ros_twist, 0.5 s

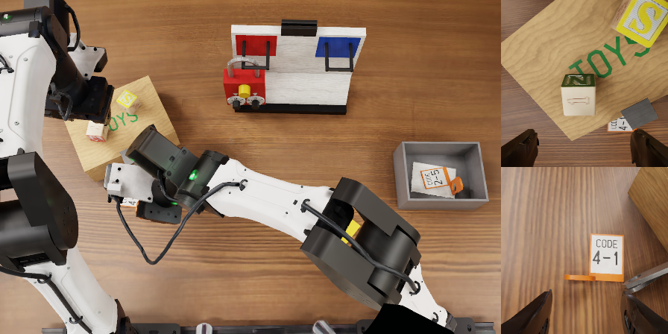R 244 218 78, 5 58 -81, 100 -8 1, 44. L 378 307 148, 1 1 -100, -14 -99 -1, 57. Camera 12 24 910, 33 0 -94, -2 -100 -1

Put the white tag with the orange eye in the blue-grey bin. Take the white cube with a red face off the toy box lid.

right_twist: {linear: {x: -0.003, y: -0.001, z: -0.016}, angular: {x: -0.02, y: 0.00, z: -0.02}}
right_gripper: {position: 0.044}
left_twist: {linear: {x: -0.002, y: 0.001, z: -0.010}, angular: {x: 0.00, y: 0.01, z: 0.00}}
left_gripper: {position: 0.058}
